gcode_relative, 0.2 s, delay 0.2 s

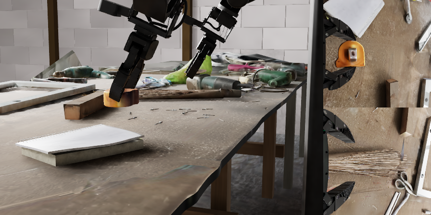R 258 -401 74, 50 9 -86, 18 -98 0, 105. L 318 210 90, 42 0 -91, 0 -100 0, 75. Camera -23 1308 243, 21 -96 -16, -98 -21 0

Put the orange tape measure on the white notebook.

T2 G91 G1 X1.9 Y30.0 Z0.5 A-0.1 B0.3 C-1.4 S49.5
